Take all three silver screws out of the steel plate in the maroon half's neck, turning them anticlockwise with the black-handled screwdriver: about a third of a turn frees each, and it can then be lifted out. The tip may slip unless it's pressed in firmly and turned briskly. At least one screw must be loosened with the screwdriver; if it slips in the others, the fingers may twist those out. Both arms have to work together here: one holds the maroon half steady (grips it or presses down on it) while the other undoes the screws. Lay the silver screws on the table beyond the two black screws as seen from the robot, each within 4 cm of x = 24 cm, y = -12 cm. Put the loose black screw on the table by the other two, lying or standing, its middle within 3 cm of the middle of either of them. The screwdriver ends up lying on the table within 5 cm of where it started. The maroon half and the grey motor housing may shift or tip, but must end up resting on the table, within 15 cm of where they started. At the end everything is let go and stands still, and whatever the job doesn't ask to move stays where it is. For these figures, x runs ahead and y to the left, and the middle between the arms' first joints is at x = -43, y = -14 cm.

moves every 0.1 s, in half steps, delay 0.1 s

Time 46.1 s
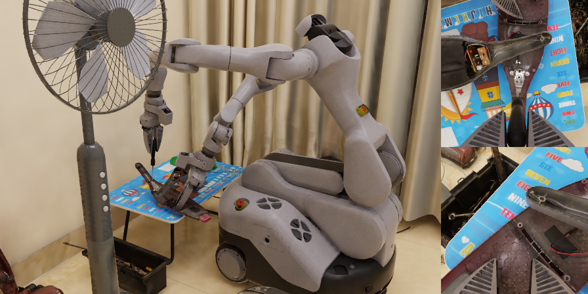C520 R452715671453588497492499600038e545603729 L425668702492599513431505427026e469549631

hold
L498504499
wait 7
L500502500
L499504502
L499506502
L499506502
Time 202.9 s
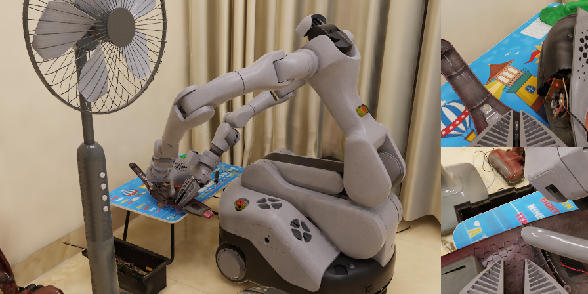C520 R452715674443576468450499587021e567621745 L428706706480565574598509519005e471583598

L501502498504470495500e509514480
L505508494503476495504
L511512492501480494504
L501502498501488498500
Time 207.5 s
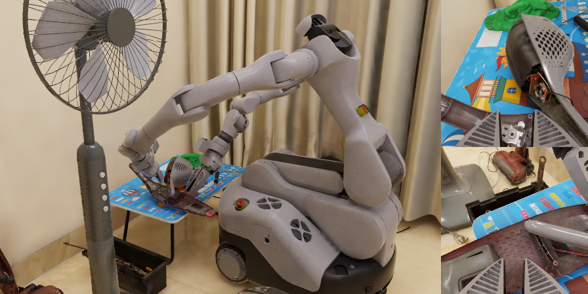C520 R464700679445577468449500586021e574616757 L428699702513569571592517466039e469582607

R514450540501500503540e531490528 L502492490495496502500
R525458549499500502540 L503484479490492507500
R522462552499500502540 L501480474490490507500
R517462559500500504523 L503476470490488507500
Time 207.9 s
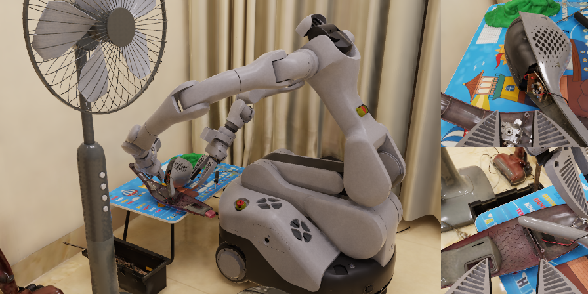C520 R469694685445577467449500586061e580613763 L429697700510572569593518468039e470578602

R519462564500498504514 L507478466487486509500
R517462572 L506476463486484511500
R516460574500498504500 L512484466487484509500
R516460574499498506500 L520494467487486509500
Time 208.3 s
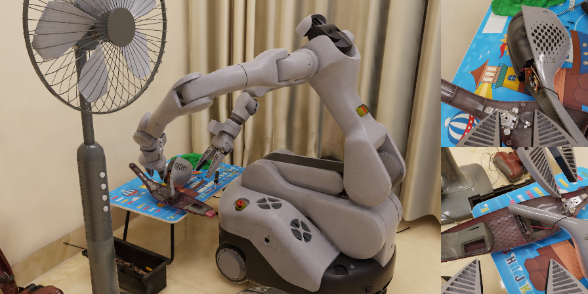C520 R476690696446577465447501585079e589608770 L431693695498577563594522475039e472570591

R515460576501498507500e561478524 L526500468487486509500
R505472546e539492512 L516500479491492505500
R512480545 L522508482492492503500
R519472553499498502500 L528516478489490506500
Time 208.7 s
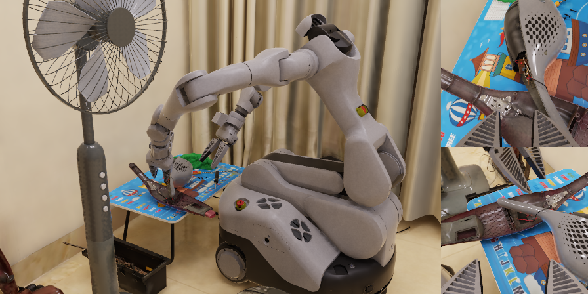C520 R481685708446576464445501584079e600603775 L434693690488582557595527481039e475567585

R519462573 L541520473488488507500
R515458576501498507500 L541518475488488507500
R516458574501498507500 L541520473487488505500
R517460572501498507500 L541520473486488507500
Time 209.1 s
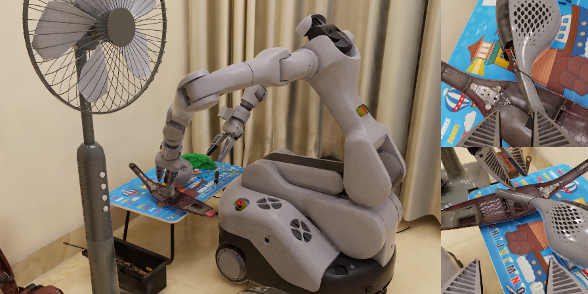C520 R487681719447576462443501582079e608598778 L440696686480584550594530486039e476567583

R505472546501500507500 L530514483492492503500
R506472545500500504500 L528514487493496501500
R514470546500496504500 L523514484492494503500
R511468556502498505500e538490498 L526514486492494503500
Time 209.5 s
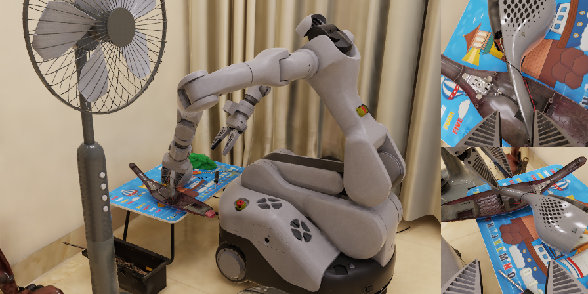C520 R492677728447575461442501581079e616594779 L444698684474586544594533490039e476567584

R508472550e532494497 L524512487495496502500
R507490528 L515508492
R502488525 L509504495
R497480525502498505500 L506504496
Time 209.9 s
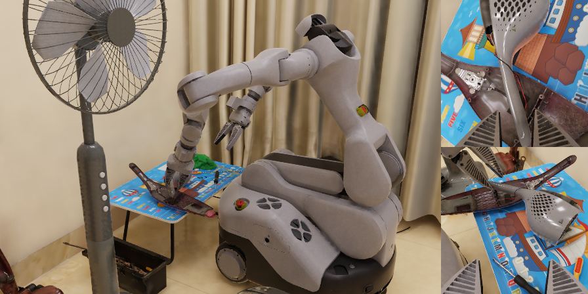C520 R495675735447575461442501581079e622593778 L447699682471587541593535492039e475568586

R496478527 L506504496
R493478523 L506502496e497490507
R492480521 L504502495e496488509
R492480518 L492490507
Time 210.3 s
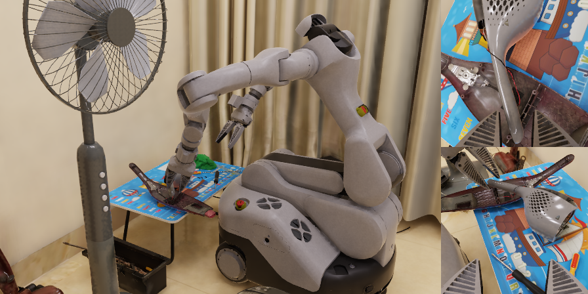C520 R497674738447575460441501581079e624592778 L448700681472587540594534491039e475568586

R490480517
R490480517 L504504497
R490480517502498505500 L502504496
R489482515502498505500 L504504497
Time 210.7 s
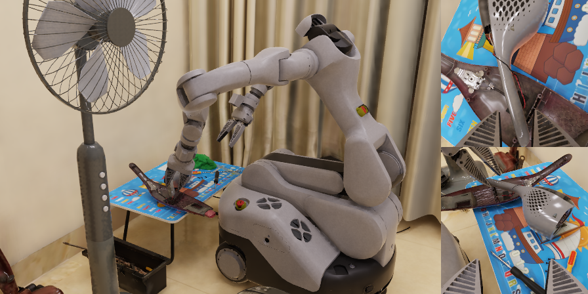C520 R498673740447575460441501581079e625591778 L448699682472587540593535492039e474567587

R488484512
R488484507
R486484507
R487484505
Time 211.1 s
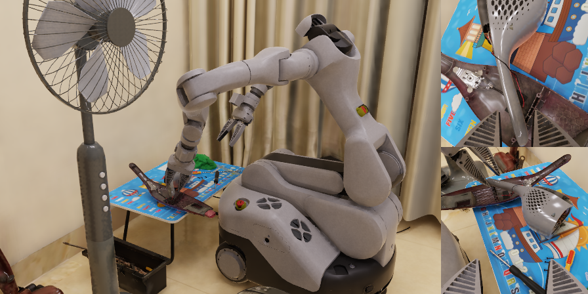C520 R498673741447575460441501581079e626591778 L448699682472587540594534492039e474567587

R487484505
R492490503
R495494502
R496496500
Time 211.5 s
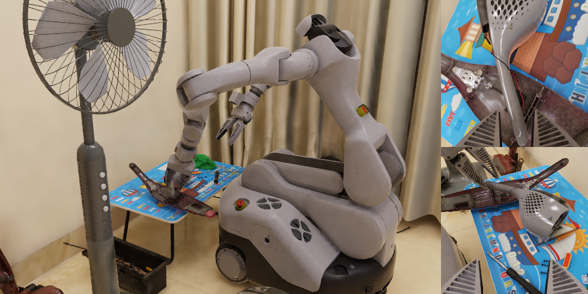C520 R497671742446574461441499580079e625590778 L448700682472587540594534492039e474567587

hold
hold
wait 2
L499500502494490499500
L499500502490482498500
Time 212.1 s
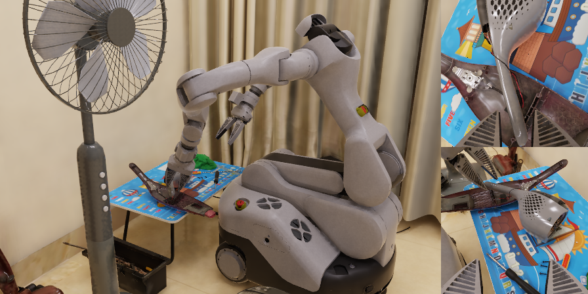C520 R497671742446574461441499580079e625590778 L448700682471587539594534493039e474567588

L497498507485478499500
L498504504481474498500
L501504507478474499500
L501504507480472500500
